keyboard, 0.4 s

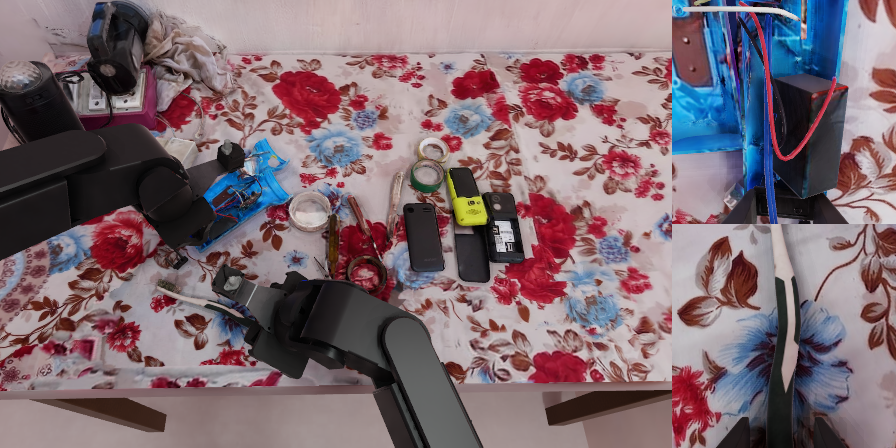R -92 573 174, -57 79 23, 37 0 93, 28. L -189 561 298, 7 100 5, 65 0 -76, 25. Camera 592, 0 87 48, 100 -1 0

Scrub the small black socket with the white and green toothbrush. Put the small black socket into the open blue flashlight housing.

R> f1 z2 L> f1 z15
